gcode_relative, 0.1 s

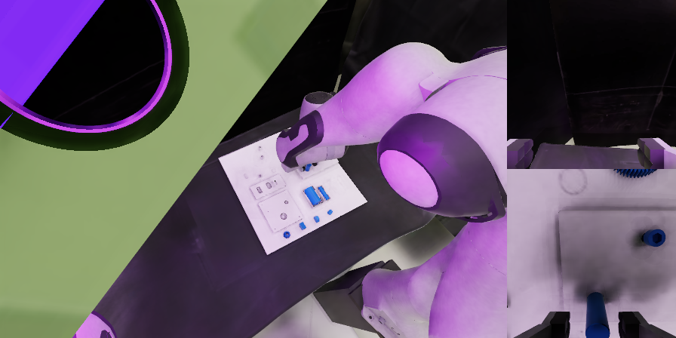R 437 -315 52, -18 2 -98, -13 -99 0, 37. L 463 259 495, 85 2 -53, 1 -100 -2, 78. Camera 197 71 813, 39 -26 -89, -55 -83 0

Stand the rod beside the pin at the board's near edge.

T1 G91 G1 X0.0 Y0.0 Z0.0 A0.0 B0.0 C0.0 S37.5
